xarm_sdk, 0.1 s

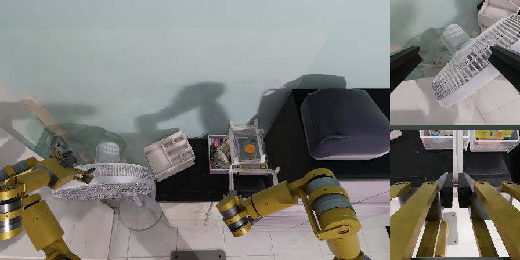R 339 -128 178, 49 -9 -87, -6 -100 7, 6. L 400 458 439, 54 -1 -84, -51 -80 -32, 91. Camera 57 56 1273, 50 -2 -87, -1 -100 1
right.set_servo_cartesian([338.7, -127.8, 178.3, 175.4, -29.4, -1.3])
right.set_gripper_position(57)
left.set_servo_cartesian([400.3, 458.4, 438.6, -159.2, -25.4, -42.1])
left.set_gripper_position(850)

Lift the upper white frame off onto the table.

right.set_servo_cartesian([322.3, -121.5, 128.7, 178.3, -28.4, -0.3])
right.set_gripper_position(0)
